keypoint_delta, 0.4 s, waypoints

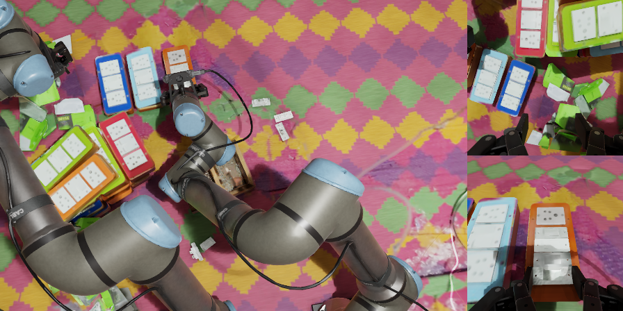R -151 1259 517, -14 77 62, 97 0 23, 56. L -455 1040 456, -1 100 0, -81 -1 -59, 66. Camera 1315, 0 97 23, 100 0 0

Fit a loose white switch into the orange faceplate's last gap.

R501504499510501503490501498 L500500500496500497504500503
